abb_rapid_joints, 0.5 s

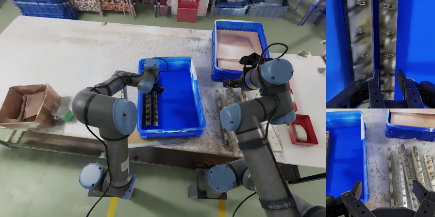R joints -73 -54 -112 -76 82 14, 374 -370 434, 49 0 -87, 0 -100 0, 88. L joints -103 -116 -98 -56 90 -17, 562 39 72, -1 0 -100, 6 -100 0, 35. Camera -125 -50 1085, 50 2 -87, 2 -100 -1
T_ROB_R: MoveAbsJ [-72.7,-53.6,-111.8,-76.2,81.7,14.4], vmax, fine, tool0;
T_ROB_R: g_MoveTo 87.6;
T_ROB_L: MoveAbsJ [-103.0,-115.9,-98.5,-55.7,90.1,-17.2], vmax, fine, tool0;
T_ROB_L: g_MoveTo 35.1;

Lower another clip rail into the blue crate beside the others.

T_ROB_L: MoveAbsJ [-96.8,-103.3,-97.1,-69.6,90.1,-13.5], vmax, fine, tool0;
T_ROB_L: g_MoveTo 43.1;
